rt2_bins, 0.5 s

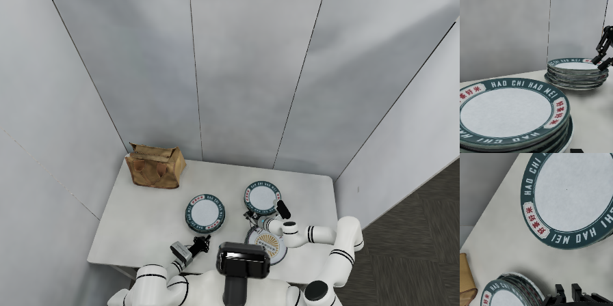R 382 -39 112, 44 47 -77, -49 -59 -64, 15. L 288 136 36, 76 -55 -35, -58 -81 0, 0. Camera -94 24 1387, 54 3 -84, 8 -100 2

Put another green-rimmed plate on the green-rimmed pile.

0 103 202 115 126 125 141 197 131 129 128 128 128 127 255
